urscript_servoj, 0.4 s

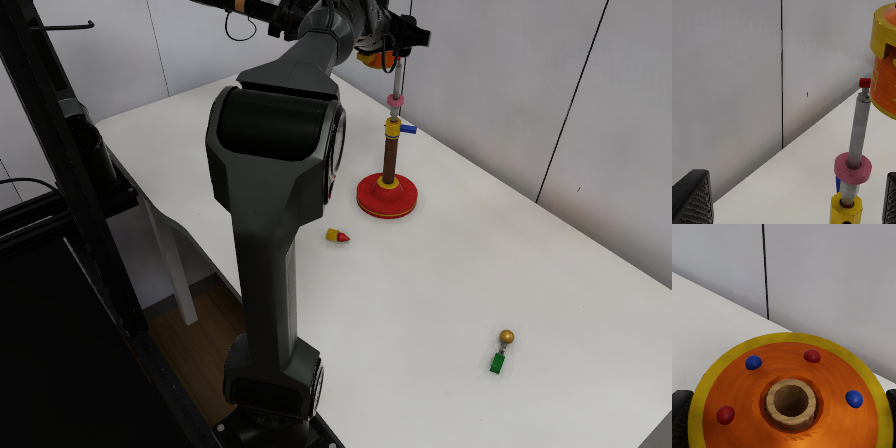R joints 38 94 -83 -15 24 15, 404 -13 349, 72 48 -50, 54 -84 -3, 65. L joints -7 89 -58 81 -45 -64, 402 113 327, 61 -76 -20, -78 -63 0, 59. Camera -134 -582 702, 45 57 -69, 78 -62 0
servoj([0.6663, 1.6373, -1.4457, -0.2589, 0.4173, 0.2651]) # right
rq_move(90) # right
servoj([-0.1273, 1.5620, -1.0042, 1.4109, -0.7843, -1.1236]) # left
rq_move(104) # left

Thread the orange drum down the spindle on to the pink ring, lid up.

servoj([0.6513, 1.7055, -1.6039, -0.3423, 0.5052, 0.3382]) # right
rq_move(116) # right
rq_move(103) # left
